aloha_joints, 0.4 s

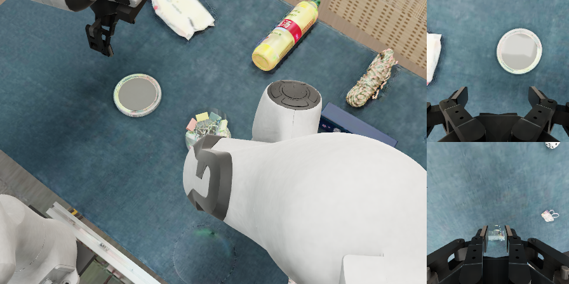R joints 38 2 -5 -155 5 142 0, 285 -57 70, -23 -9 -97, -27 -95 16, 23. L joints -26 -1 43 -148 2 147 51, 425 381 131, 0 0 -100, -98 -17 0, 85. Camera 55 -116 902, 34 24 -91, 58 -82 0
[-0.450, -0.021, 0.756, -2.580, 0.028, 2.563, 0.892, 1.00, 0.669, 0.032, -0.089, -2.698, 0.086, 2.476, 0.008, 0.27]

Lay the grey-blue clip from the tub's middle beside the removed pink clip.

[-0.450, -0.021, 0.756, -2.580, 0.028, 2.563, 0.892, 1.00, 0.621, -0.048, -0.131, -2.830, 0.007, 2.479, -0.125, 0.00]
